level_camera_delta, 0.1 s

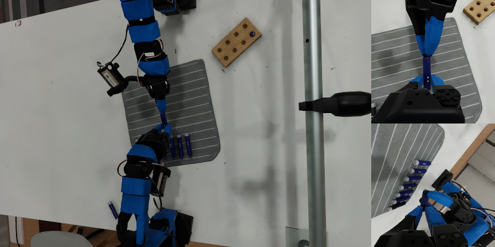R -255 547 -10, 0 48 -88, 61 -70 -38, 4. L -254 574 -50, 1 86 50, 100 0 -2, 11. Camera 665, -34 94 -7, 94 34 0

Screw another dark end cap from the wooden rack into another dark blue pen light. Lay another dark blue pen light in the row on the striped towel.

R498498498500508485496 L500500500500500500489
